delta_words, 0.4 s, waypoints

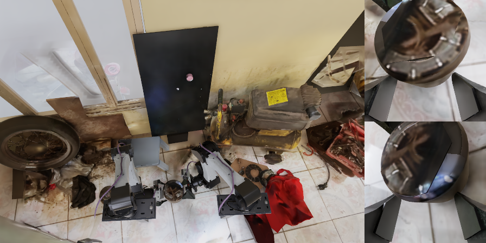R 18 1352 250, -88 41 -23, -5 41 91, 87. L -87 1357 240, 92 36 13, 7 17 -98, 87. Camera 1413, 1 89 46, 100 -1 0

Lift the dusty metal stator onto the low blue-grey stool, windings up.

R up 2 ccw 1 open 1 L right 1 up 6 near 1 ccw 1 tipright 1
